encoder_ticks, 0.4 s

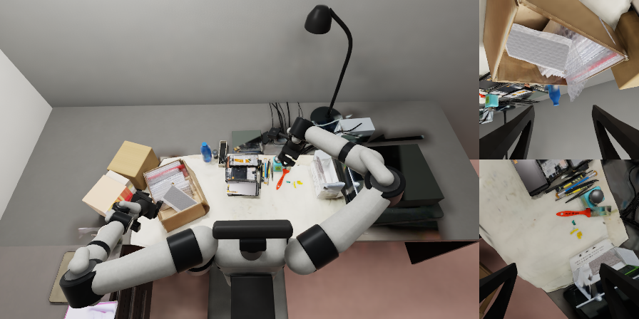R joints -103 54 -86 -107 61 65 -39, 383 -172 322, 7 8 -99, 85 -53 1, 89. L joints -91 106 -118 -111 -127 0 15, 257 379 210, 64 -20 -74, 45 88 16, 63. Camera -182 25 1226, 52 0 -85, -2 -100 -1
879,2662,1064,830,2740,2784,1607,89,1013,3250,706,781,601,2045,2215,63

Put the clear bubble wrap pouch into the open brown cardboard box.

879,2662,1064,830,2740,2784,1607,90,967,3322,722,743,566,1990,2261,65
